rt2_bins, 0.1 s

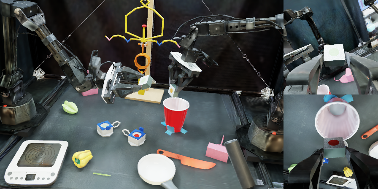R 76 -125 183, -2 20 -98, -86 -50 -8, 36. L -45 -11 251, -21 -94 27, -90 8 -43, 37. Camera -808 -98 618, 88 9 -47, 12 -99 4

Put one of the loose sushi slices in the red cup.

0 129 126 127 122 127 128 255 128 128 128 128 128 128 118
